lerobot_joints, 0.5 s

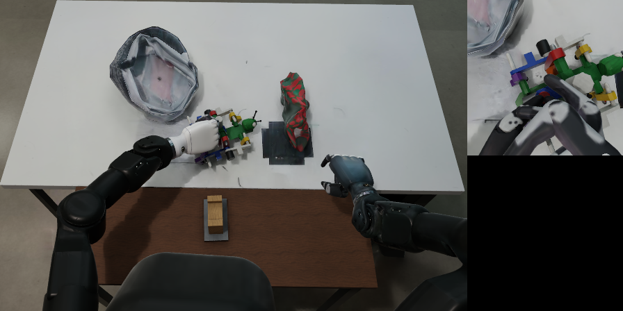R joints -104 -61 133 -19 55 18 -42, 498 -239 187, 21 75 -63, 94 2 34, 35, tips -74 86 152, -81 140 162, -83 101 130, -110 121 131, -96 103 84. L joints -75 23 -88 51 73 -4 28, 660 61 113, 50 -1 -86, 2 -100 3, 0, tips 64 106 151, 67 133 155, 74 111 130, 101 133 132, 88 112 84. Camera 28 -40 1102, 49 2 -87, 5 -100 1
{"right_j1.pos": -103.7, "right_j2.pos": -61.4, "right_j3.pos": 132.8, "right_j4.pos": -19.1, "right_j5.pos": 55.2, "right_j6.pos": 18.4, "right_j7.pos": -42.3, "right_grip.pos": 42, "right_thumb_x.pos": -74.3, "right_thumb_y.pos": 86.2, "right_thumb_z.pos": 152.4, "right_index_x.pos": -80.9, "right_index_y.pos": 140.3, "right_index_z.pos": 161.5, "right_middle_x.pos": -82.7, "right_middle_y.pos": 101.5, "right_middle_z.pos": 129.6, "right_ring_x.pos": -110.3, "right_ring_y.pos": 120.9, "right_ring_z.pos": 130.8, "right_little_x.pos": -96.5, "right_little_y.pos": 103.3, "right_little_z.pos": 84.4, "left_j1.pos": -75.4, "left_j2.pos": 23.3, "left_j3.pos": -88.3, "left_j4.pos": 51.1, "left_j5.pos": 72.7, "left_j6.pos": -4.0, "left_j7.pos": 28.0, "left_grip.pos": 0, "left_thumb_x.pos": 64.2, "left_thumb_y.pos": 105.8, "left_thumb_z.pos": 151.4, "left_index_x.pos": 66.9, "left_index_y.pos": 133.1, "left_index_z.pos": 155.1, "left_middle_x.pos": 73.8, "left_middle_y.pos": 110.9, "left_middle_z.pos": 130.1, "left_ring_x.pos": 101.2, "left_ring_y.pos": 132.7, "left_ring_z.pos": 132.2, "left_little_x.pos": 88.4, "left_little_y.pos": 111.7, "left_little_z.pos": 83.6}

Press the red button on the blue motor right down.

{"right_j1.pos": -103.7, "right_j2.pos": -61.4, "right_j3.pos": 132.8, "right_j4.pos": -19.1, "right_j5.pos": 55.2, "right_j6.pos": 18.4, "right_j7.pos": -42.3, "right_grip.pos": 49, "right_thumb_x.pos": -74.3, "right_thumb_y.pos": 86.2, "right_thumb_z.pos": 152.4, "right_index_x.pos": -80.9, "right_index_y.pos": 140.0, "right_index_z.pos": 161.5, "right_middle_x.pos": -82.8, "right_middle_y.pos": 101.5, "right_middle_z.pos": 129.6, "right_ring_x.pos": -110.3, "right_ring_y.pos": 120.8, "right_ring_z.pos": 130.8, "right_little_x.pos": -96.5, "right_little_y.pos": 103.3, "right_little_z.pos": 84.4, "left_j1.pos": -80.9, "left_j2.pos": 34.6, "left_j3.pos": -87.3, "left_j4.pos": 33.2, "left_j5.pos": 69.7, "left_j6.pos": -9.2, "left_j7.pos": 19.5, "left_grip.pos": 43, "left_thumb_x.pos": 65.0, "left_thumb_y.pos": 99.1, "left_thumb_z.pos": 153.8, "left_index_x.pos": 69.1, "left_index_y.pos": 144.1, "left_index_z.pos": 159.1, "left_middle_x.pos": 73.7, "left_middle_y.pos": 110.9, "left_middle_z.pos": 130.0, "left_ring_x.pos": 101.2, "left_ring_y.pos": 132.7, "left_ring_z.pos": 132.2, "left_little_x.pos": 88.4, "left_little_y.pos": 111.7, "left_little_z.pos": 83.6}
